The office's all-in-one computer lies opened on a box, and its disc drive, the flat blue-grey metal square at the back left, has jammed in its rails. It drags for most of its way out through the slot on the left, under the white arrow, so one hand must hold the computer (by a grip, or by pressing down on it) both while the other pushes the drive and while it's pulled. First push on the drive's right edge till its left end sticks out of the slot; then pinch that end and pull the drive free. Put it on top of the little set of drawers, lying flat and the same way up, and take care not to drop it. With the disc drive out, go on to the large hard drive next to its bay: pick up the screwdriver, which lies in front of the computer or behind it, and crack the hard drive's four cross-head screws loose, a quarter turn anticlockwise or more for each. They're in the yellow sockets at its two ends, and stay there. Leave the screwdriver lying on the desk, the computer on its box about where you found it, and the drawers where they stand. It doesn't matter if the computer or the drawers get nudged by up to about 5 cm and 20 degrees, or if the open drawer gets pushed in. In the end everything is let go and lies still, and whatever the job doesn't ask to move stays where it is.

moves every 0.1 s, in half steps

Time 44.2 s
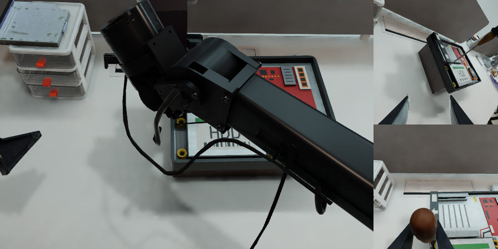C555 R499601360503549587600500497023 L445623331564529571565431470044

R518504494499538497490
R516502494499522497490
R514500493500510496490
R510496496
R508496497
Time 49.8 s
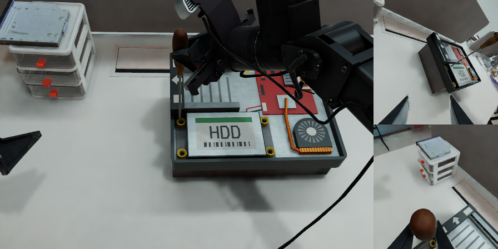C555 R502601357427549548555500583023 L445623331564529571565431470044

hold
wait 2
R499486478498512499490
R499474456498524499490
R500478465499520497490
R504498471497522497490
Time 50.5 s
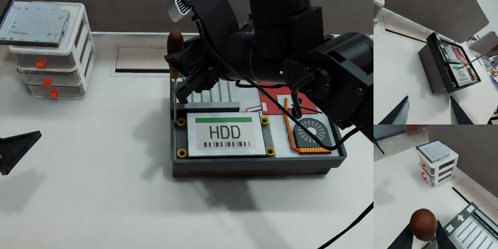C555 R500596350430548553561500579023 L445623331564529571565431470044

R506518470495524496490
R503512467497522497490
R502504475498518499490
R503504484501516498490
R503504488501514498490
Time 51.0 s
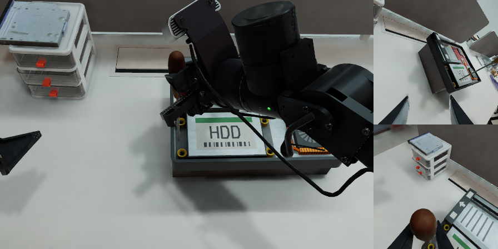C555 R501599342440551562572500570023 L445623331564529571565431470044

R503506493501510498490
R503508493500506500490
R503510493
R501508492501504498490
R501506492
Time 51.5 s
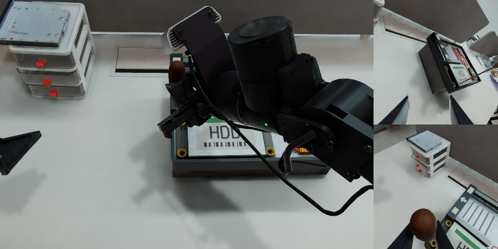C555 R501600340442551563573501568023 L445623331564529571565431470044

R502504496
R503502503
R502502505
R503502503
R503502503
R502502505
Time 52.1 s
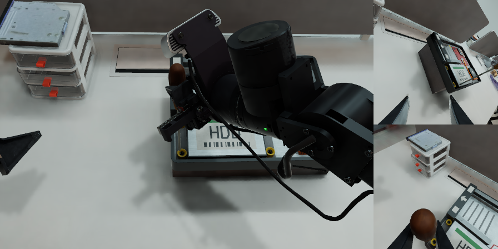C555 R501601339442551563574500567023 L445623331564529571565431470044

R501500503
hold
hold
hold
R501504503500502500490
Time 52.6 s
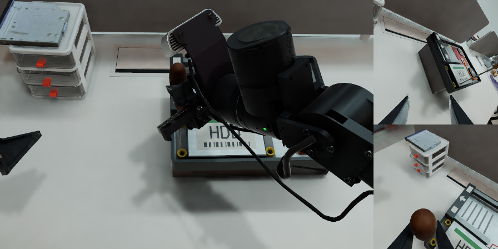C555 R502601339443551564574500567023 L445623331564529571565431470044

R502506505500504500490
R506510507
R506510507500504500490
R504514506
R503514503500504500490
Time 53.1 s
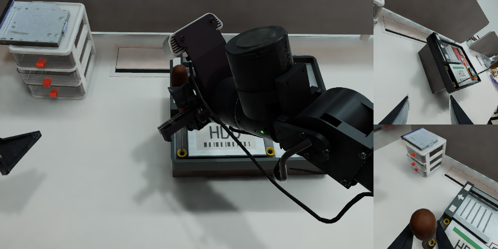C555 R502603340445551565576500565023 L445623331564529571565431470044

R504518502
R506518501
R504518500
R502516501
R500518504
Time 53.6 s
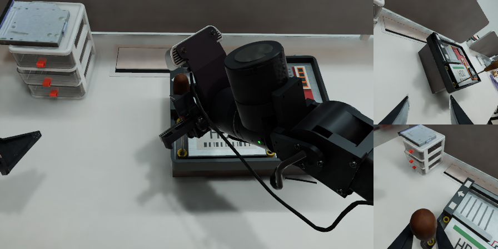C555 R503607340445551566577500564023 L445623331564529571565431470044

R498524504500496500490
R499518502500476500490
R499512497500458500490
R495512491501442498490
R493512491501436498490
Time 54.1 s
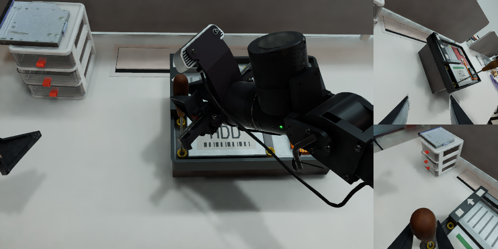C555 R502609341429549550558501581023 L445623331564529571565431470044

R494512489501432498490
R497512488501432498490
R499512487501432498490
R499512487502434501490
R501512487502442501490
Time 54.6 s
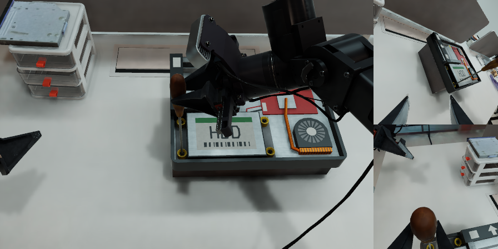C555 R501609341413547512515502599023 L445623331564529571565431470044

R503510488503448499490
R505512489501456498490
R505512489501460498490
R506510492503468499490
R506510492503474499490
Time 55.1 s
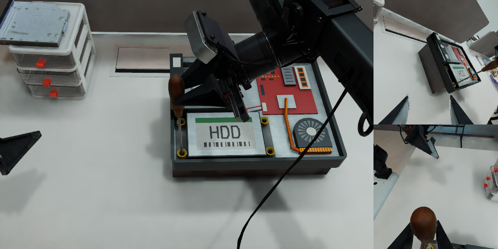C555 R501609340413546483482503598023 L445623331564529571565431470044

R507504494501484498490
R507496494501492498490
R506484496501500498490
R505474498
R503460497499508502490
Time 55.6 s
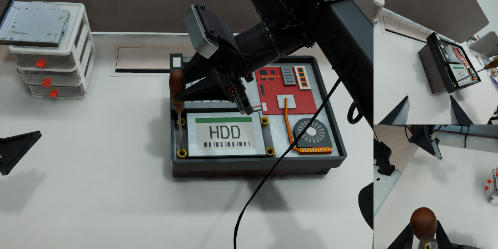C555 R501606340414548480477500597023 L445623331564529571565431470044

R503460493496514500490
R503474493494520499490
R499484493495524502490
R497494497495530502490
R496492498497534503490
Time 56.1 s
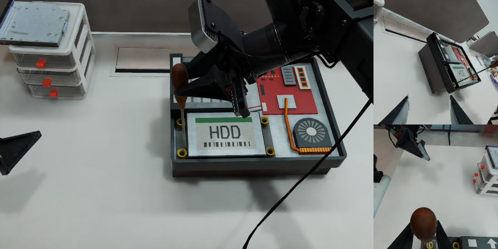C555 R502603340413549495494501600023 L445623331564529571565431470044

R496490498498542504490
R496490500498550504490
R496490505498562504490
R498492506498570504490
R499492506498574504490
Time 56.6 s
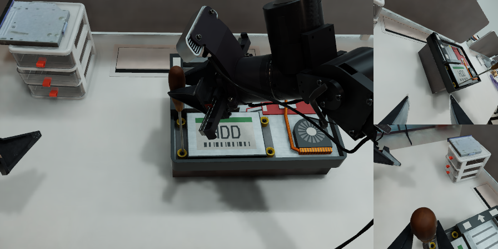C555 R501602339421549536541499591023 L445623331564529571565431470044

R502492510498576504490
R505494509498578504490
R508496508498578504490
R510498507499578502490
R512498507499578502490
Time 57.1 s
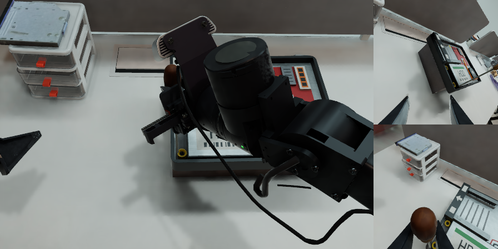C555 R500601339454548575585499553023 L445623331564529571565431470044

R513500505499576502490
R516502504500572500490
R516504503498558499490
R517504501499546497490
R515504500499528497490
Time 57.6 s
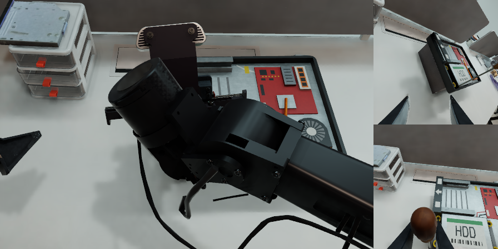C555 R500600339489548587599499513023 L445623331564529571565431470044

R513504499501514498490
R513500501501506498490
R509500499
R509500499
R509500499
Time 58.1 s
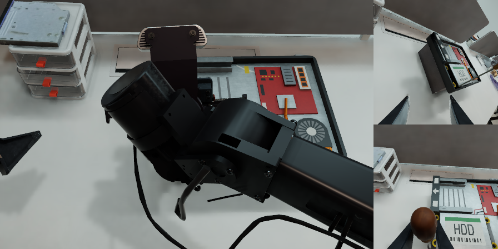C555 R501601339494548588600499508023 L445623331564529571565431470044

R506500501
R504500500
hold
hold
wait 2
R503502503
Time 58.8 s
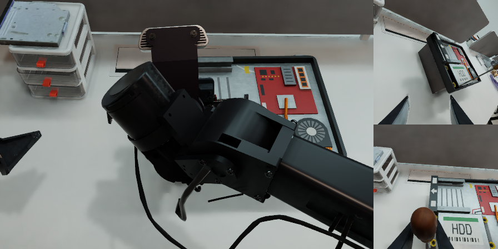C555 R501601339495548588600498507023 L445623331564529571565431470044

R507506505503498499490
R506508507
R502504510
R499506506502498501490
R497512503
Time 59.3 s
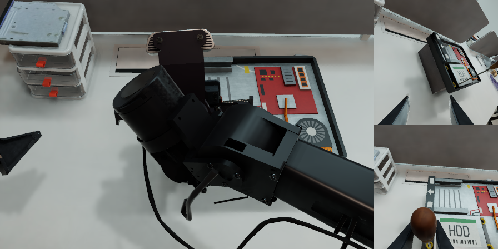C555 R504603340496547588600497506023 L445623331564529571565431470044

R496516500502496501490
R497518501
R497516501
R497518503
R496522505
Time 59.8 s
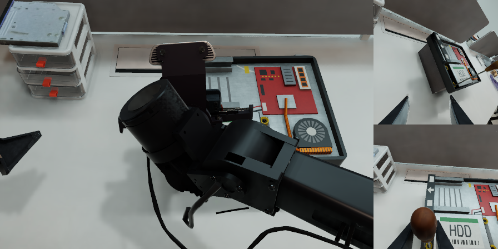C555 R504607341495545589600498507023 L445623331564529571565431470044

R495528507498494499490
R494520504497470497490
R493512501497448497490
R487512499495430496490
R484512496496424494490
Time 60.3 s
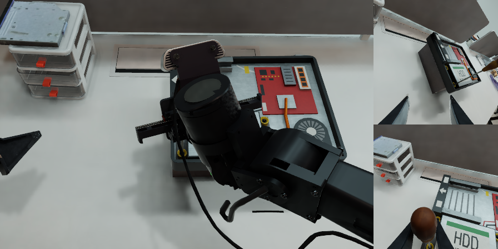C555 R504608341467546583593501536023 L445623331564529571565431470044

R485512494497420492490
R486512492498420490490
R488512488499420491490
R488512486499420493490
R490514487501426494490
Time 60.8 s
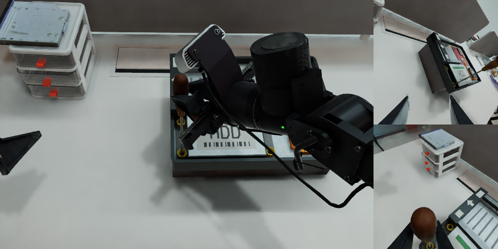C555 R503608341428547550557501582023 L445623331564529571565431470044

R492512488500432496490
R494504489500456496490
R498498490499480497490
R500486496
R497474497500500500490
